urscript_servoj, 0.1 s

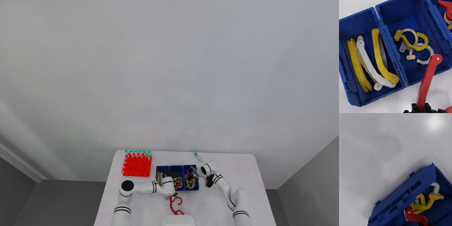R joints 58 103 -110 -48 56 65 160, 476 -92 78, 25 27 -93, -75 67 -1, 7. L joints -79 -100 -27 -72 -70 66 119, 358 38 76, 18 -3 -98, -33 -94 -3, 12. Camera -58 28 1317, 68 1 -73, -1 -100 -2
servoj([1.0156, 1.8018, -1.9276, -0.8352, 0.9745, 1.1386, 2.7883]) # right
rq_move(226) # right
servoj([-1.3758, -1.7405, -0.4763, -1.2653, -1.2134, 1.1459, 2.0689]) # left
rq_move(206) # left

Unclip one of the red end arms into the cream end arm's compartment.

servoj([1.0450, 1.8342, -1.9196, -0.7278, 0.9884, 1.0875, 2.7334]) # right
rq_move(255) # right
servoj([-1.4133, -1.7963, -0.4909, -1.2009, -1.2078, 1.1853, 1.9400]) # left
rq_move(255) # left
